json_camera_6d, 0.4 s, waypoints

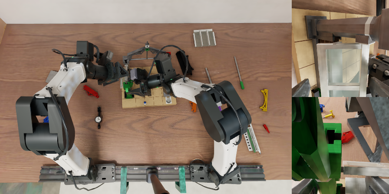R -75 -44 750, -95 18 26, -9 -94 32, 51. L -107 -91 758, 68 4 73, 71 -27 -65, 66. Camera 784, 0 -33 -94
{"right": {"position": [-0.075, -0.044, 0.750], "rotation": [-0.306, -0.277, -0.911, -0.089, -0.944, 0.317], "gripper": 0.051}, "left": {"position": [-0.107, -0.091, 0.758], "rotation": [-0.171, -0.962, 0.212, 0.714, -0.269, -0.647], "gripper": 0.066}}

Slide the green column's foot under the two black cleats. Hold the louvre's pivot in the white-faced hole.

{"right": {"position": [-0.071, -0.036, 0.750], "rotation": [-0.313, -0.304, -0.899, -0.106, -0.930, 0.352], "gripper": 0.051}, "left": {"position": [-0.108, -0.092, 0.754], "rotation": [-0.168, -0.964, 0.206, 0.713, -0.263, -0.650], "gripper": 0.066}}
